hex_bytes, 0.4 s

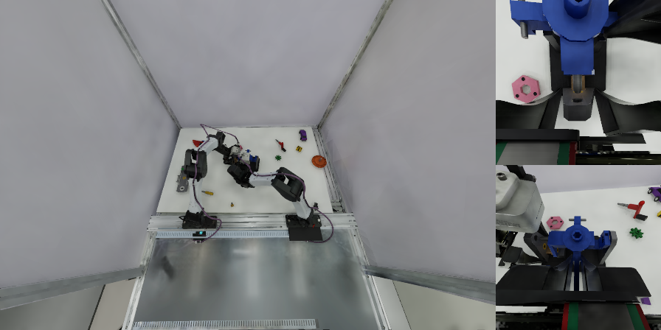R -31 882 507, 15 29 94, 99 -1 -15, 16. L -117 934 563, 70 70 -11, -16 1 -99, 69. Camera 970, -2 87 49, 100 2 0

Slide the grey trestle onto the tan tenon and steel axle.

800800800800800800FFF82E7FF830800800800AE2
